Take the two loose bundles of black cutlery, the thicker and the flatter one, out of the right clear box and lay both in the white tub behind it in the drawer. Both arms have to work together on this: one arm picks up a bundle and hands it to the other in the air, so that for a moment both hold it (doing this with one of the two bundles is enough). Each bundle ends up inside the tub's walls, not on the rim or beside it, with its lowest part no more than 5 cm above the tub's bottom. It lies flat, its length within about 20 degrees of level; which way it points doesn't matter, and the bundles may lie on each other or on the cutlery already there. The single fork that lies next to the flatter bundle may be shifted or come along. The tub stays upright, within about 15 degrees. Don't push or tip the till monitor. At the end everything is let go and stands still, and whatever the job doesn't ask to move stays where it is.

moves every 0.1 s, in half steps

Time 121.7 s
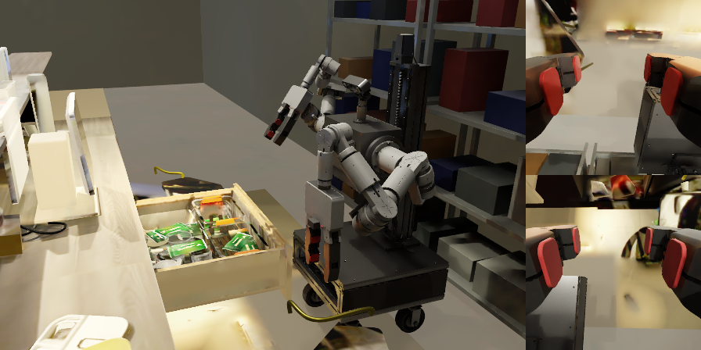C521 R515671817448582478466503594106e585623893 L550720593500600499468501595106e589656568 E500537

R500486500e500486500 L500486500e500486500 B500500498
R499474504e502472501 L499468497e503470499
R499468504e501464503 L497462497e503464499
R501464503e501458503 L499458496e503460499
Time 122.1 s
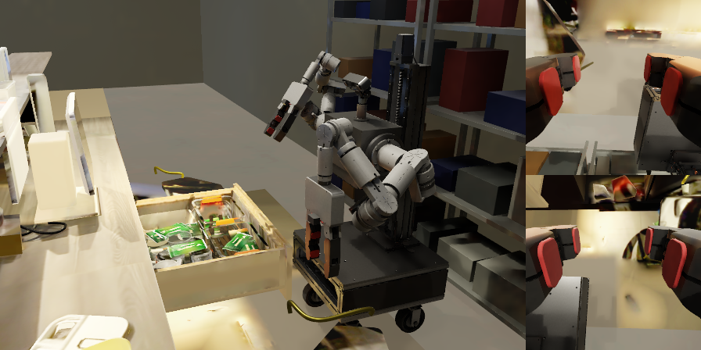C521 R515666816447582477466504594106e585619893 L550716593501600499468501595106e589652568 E500537

R501466503e503458503 L499460496e503462499
R499464504e502456505 L499458497e503460499
R499464504e501458503 L499460497e503460499
R501464504e502460501 L498460495e503460499
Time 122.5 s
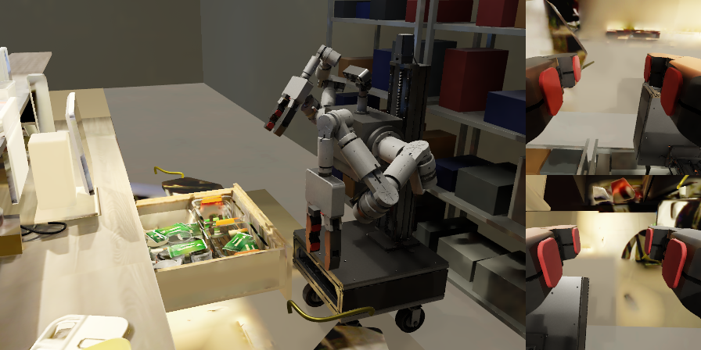C521 R515659817447582478466504594106e585612893 L550709593501600499468501595106e589645568 E500537

R501466504e503460503 L499462496e503464499
R499464502e501456503 L499458497e503460499
R499464502e501458503 L499458497e503460499
R501466504e503460503 L499460497e503462499
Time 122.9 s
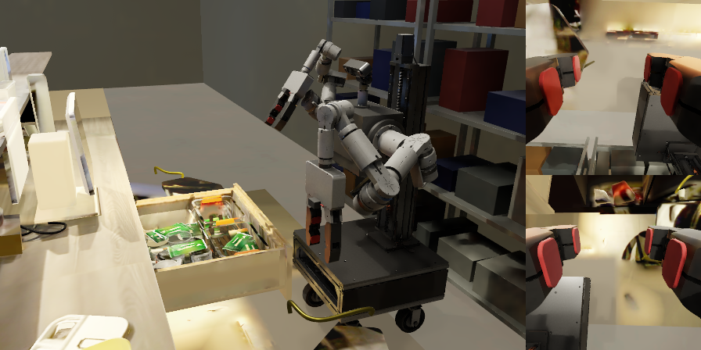C521 R515652817447582478466504594106e585605893 L550701593501600499468501595106e589638568 E500537

R501462504e503456503 L499460496e503460499
R499464502e501458503 L498460495e503460499
R499468504e501458504 L499462497e503462499
R501464504e502456505 L499458497e503460499
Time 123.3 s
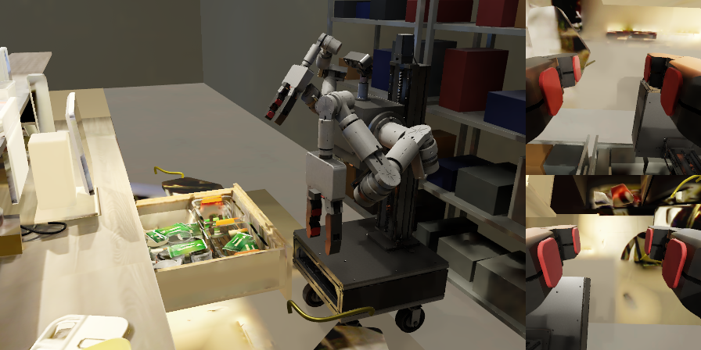C521 R515645817447582478466503594106e585597893 L550694593501600499468501595106e589631568 E500537

R501462503e503458503 L499458496e503460499
R499462502e502460501 L499458496e503460499
R499466504e501460503 L499460497e503462499
R499464504e503458503 L497458497e503460499
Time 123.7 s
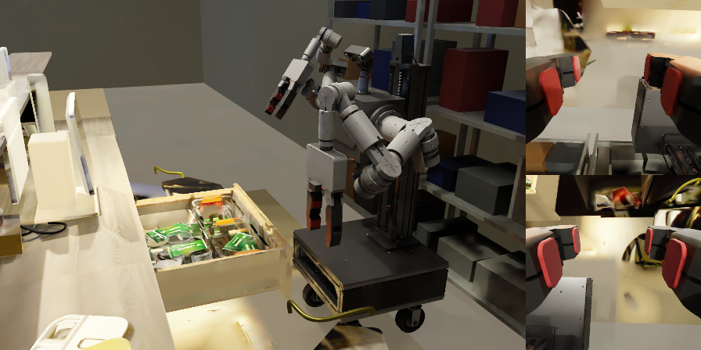C521 R515638816447582477466504594106e585591893 L550688593500600499468501595106e589624568 E500537

R501468504e502458505 L497462497e503462499
R501464504e502454505 L499460496e503460499
R499462502e502456505 L499458496e503460499
R499464502e501458503 L499458497e503460499
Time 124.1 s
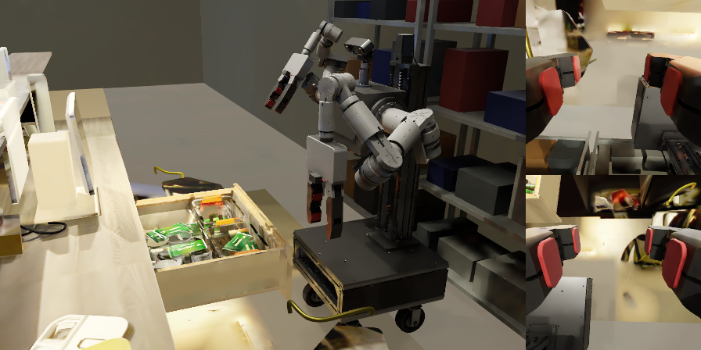C521 R515631817448582478466504594106e585584893 L550681593501600499468501595106e589618568 E500537

R501474504e502466505 L499468497e503470499
R501486504e502478505 L499482496e503482499
R499494502e501492503 L499492496e503492499
Re502496501 L497494497e503496499
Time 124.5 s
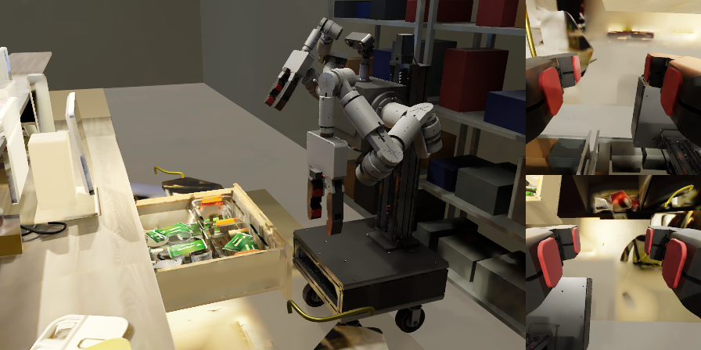C521 R515628817447582478466503594106e585580893 L550678593501600499468502595106e589614568 E500537

Re502498501 L497494497e503496499
Re502498501 L499494496e503496499
R501500504 L499496497
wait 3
B505501501
B510502500
B514503500
B518505500
B519505500
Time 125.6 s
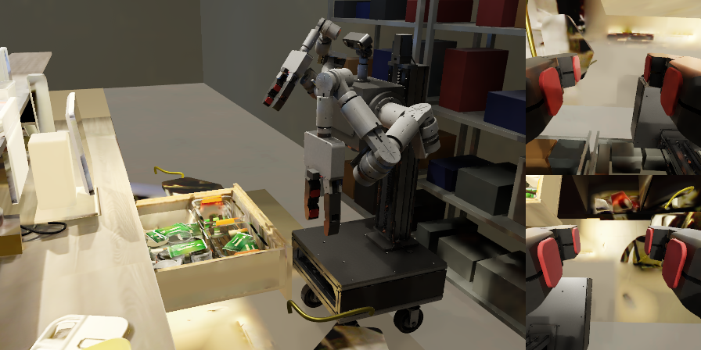C521 R512628816447582478466503594106e583580892 L547678591501600499468501595106e586614567 E500537

B520506500
B520505500
B520505500
B520505500
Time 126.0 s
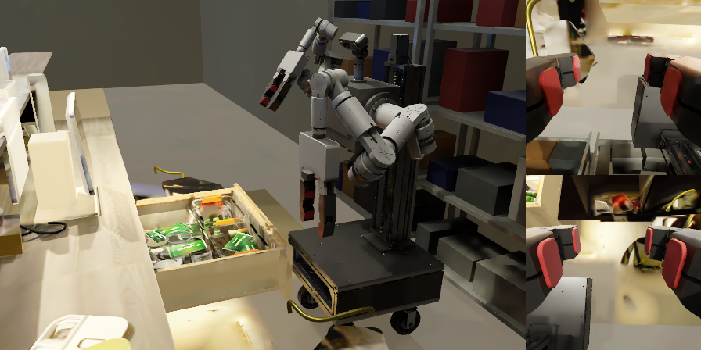C521 R508628813447582478466503594106e578580889 L543678589501600499468501595106e582614564 E500537

B519505500
B519506500
B519506500
B519506500
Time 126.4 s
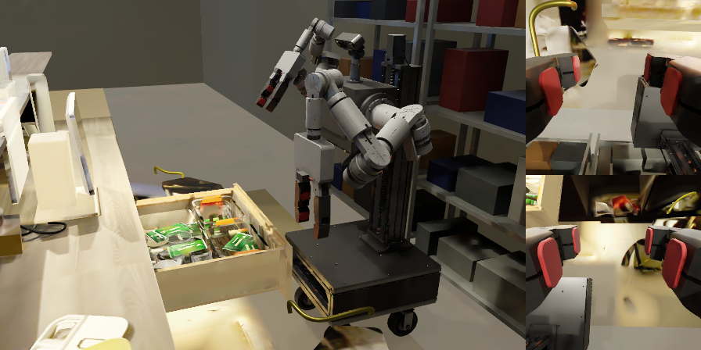C521 R505628811447582478466503594106e575580887 L539678586501600499468501595106e578614562 E500537

B520505500
B520505500
B520505500
B520505500
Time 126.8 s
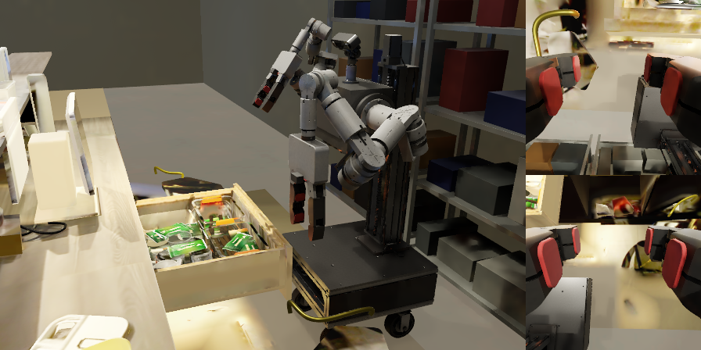C521 R500628808447582478466503594106e570580884 L534678583501600499468501595106e574614559 E500537

B519505500
B519505500
B519506500
B519506500
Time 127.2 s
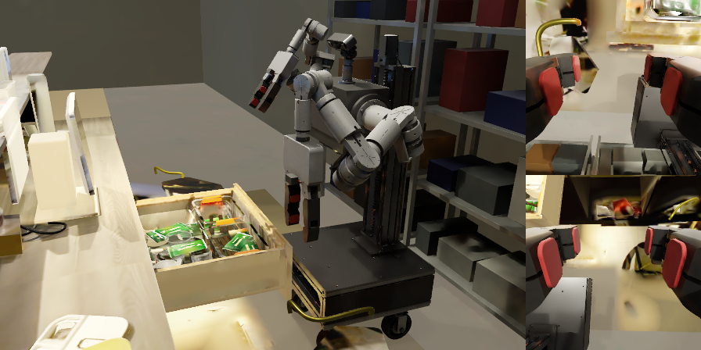C521 R496628806447582478466503594106e566580881 L530678581501600499468501595106e570614556 E500537

B520506500
B520505500
B520505500
B520505500
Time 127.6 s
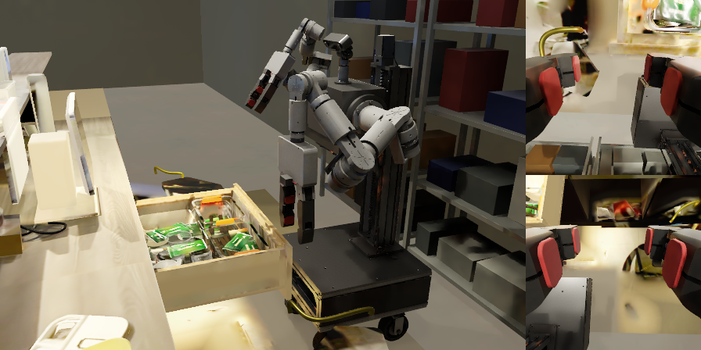C521 R491628803447582478466503594106e561580878 L526678578501600499468501595106e565614553 E500537

B519505500
B519506500
B519506500
B519506500
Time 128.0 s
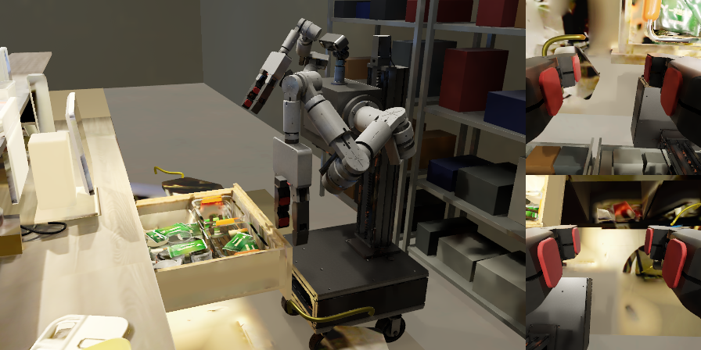C521 R487628800447582478466503594106e557580876 L521678575501600499468501595106e561614551 E500537

B520505500
B520505500
B520505500
B520505500
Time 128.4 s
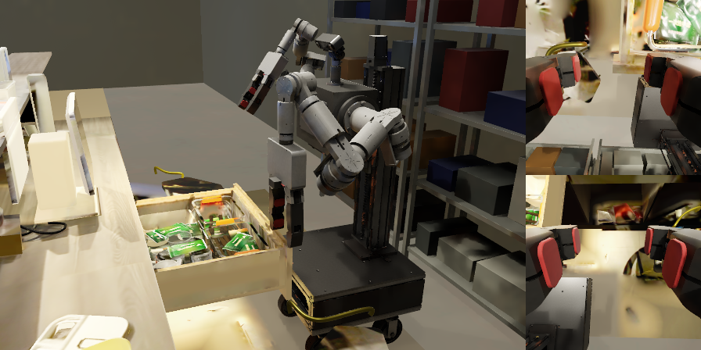C521 R483628798447582478466503594106e553580873 L518678573501600499468501595106e557614548 E500537

B519505500
B519505500
B519505500
B519506500
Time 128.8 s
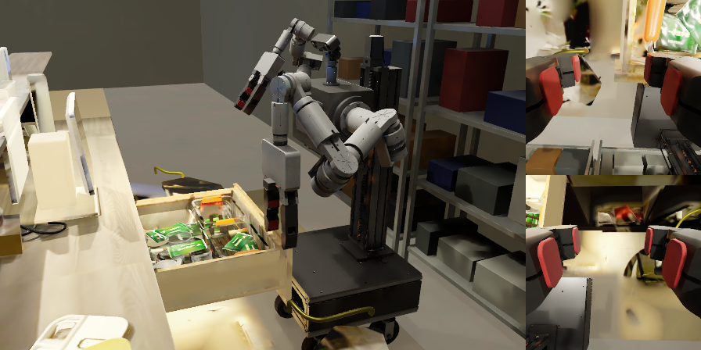C521 R478628795447582478466503594106e549580870 L513678570501600499468501595106e552614545 E500537

B520506500
B520506500
B520505500
B520505500
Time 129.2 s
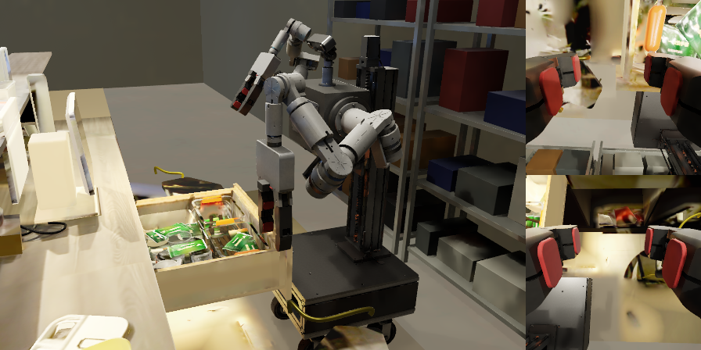C521 R474628792447582478466503594106e544580868 L509678568501600499468501595106e548614543 E500537

B519505500
B519505500
B519505500
B519505500
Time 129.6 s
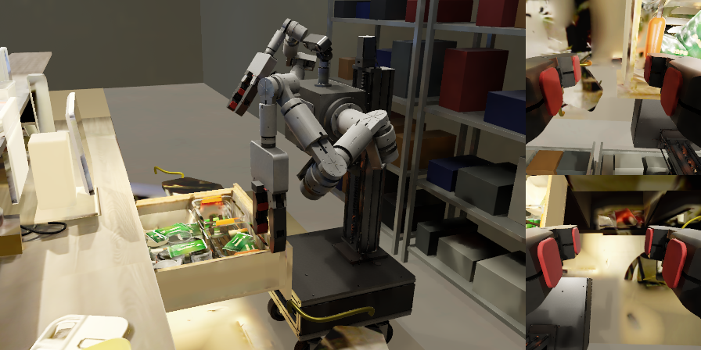C521 R470628790447582478466503594106e540580865 L504678565501600499468501595106e544614540 E500537

B520506500
B520506500
B520506500
B520505500
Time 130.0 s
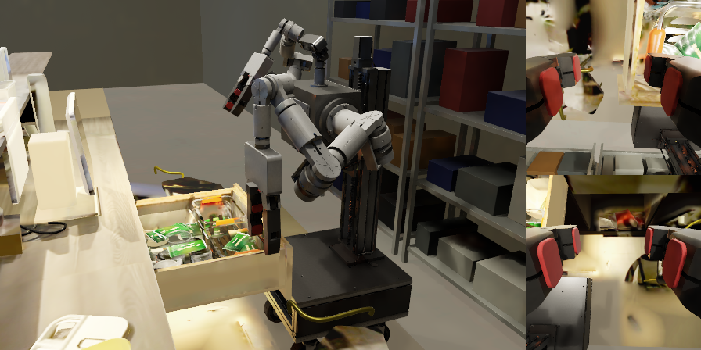C521 R466628787447582478466503594106e536580863 L501678563501600499468501595106e540614538 E500537

B520505500
B519505500
B519505500
B519505500
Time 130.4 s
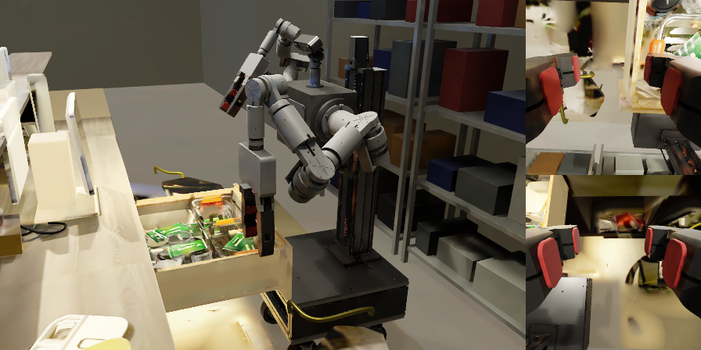C521 R461628784447582478466503594106e532580860 L496678560501600499468501595106e535614535 E500537

B519505500
B520506500
B520506500
B515505500
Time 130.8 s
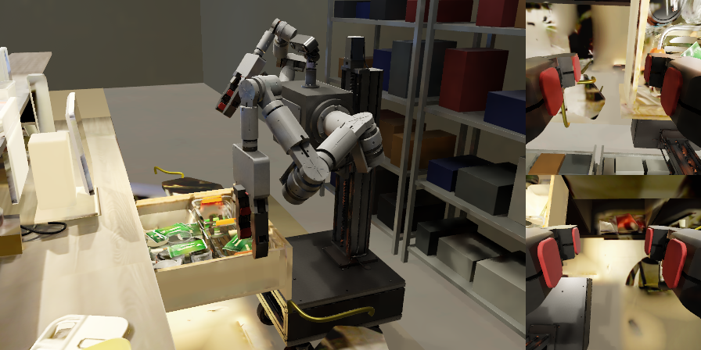C521 R457628782447582478466503594106e528580857 L492678557501600499468501595106e531614532 E500537

B510503500
B505502500
hold
hold
